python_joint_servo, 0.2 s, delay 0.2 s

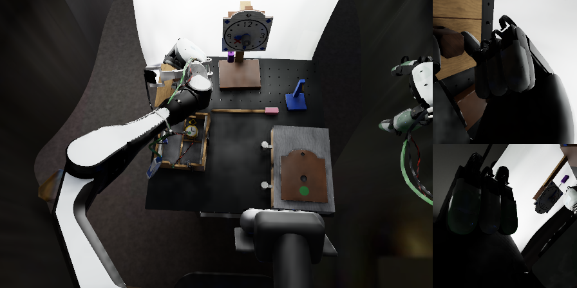R joints -2 -23 40 -86 -24 23, 457 -279 234, 39 53 -76, -92 18 -35, 96, tips 36 132 69, 38 10 82, 23 76 1, 39 72 -12, 53 71 -25. L joints 23 -89 97 81 42 1, 600 228 43, 1 10 -99, 100 -1 1, 25, tips 33 -98 75, 36 -50 82, 15 -76 10, 30 -76 -4, 44 -76 -15. Camera 114 81 784, 36 2 -93, 6 -100 0
right.servo_j([-0.036, -0.405, 0.695, -1.501, -0.420, 0.402])
right.gripper.move(0.096)
right.move_thumb(0.036, 0.132, 0.069)
right.move_index(0.038, 0.010, 0.082)
right.move_middle(0.023, 0.076, 0.001)
right.move_ring(0.039, 0.072, -0.012)
right.move_little(0.053, 0.071, -0.025)
left.servo_j([0.409, -1.553, 1.699, 1.422, 0.727, 0.013])
left.gripper.move(0.025)
left.move_thumb(0.033, -0.098, 0.075)
left.move_index(0.036, -0.050, 0.082)
left.move_middle(0.015, -0.076, 0.010)
left.move_ring(0.030, -0.076, -0.004)
left.move_little(0.044, -0.076, -0.015)

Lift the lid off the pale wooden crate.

left.servo_j([0.416, -1.573, 1.721, 1.435, 0.721, 0.006])
left.gripper.move(0.000)
